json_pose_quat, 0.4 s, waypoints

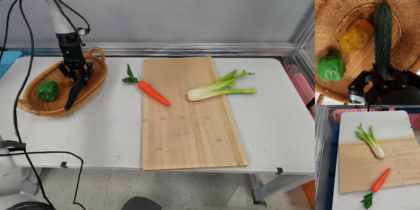R 404 372 67, -26 -17 -95, 53 -85 0, 36. Camera 98 -204 619, 52 33 -78, 51 -86 -2
{"arm": {"position": [0.404, 0.372, 0.067], "rotation": [0.045, 0.949, 0.275, -0.151], "gripper": 0.036}}

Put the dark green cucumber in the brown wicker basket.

{"arm": {"rotation": [0.045, 0.948, 0.275, -0.151], "gripper": 0.049}}
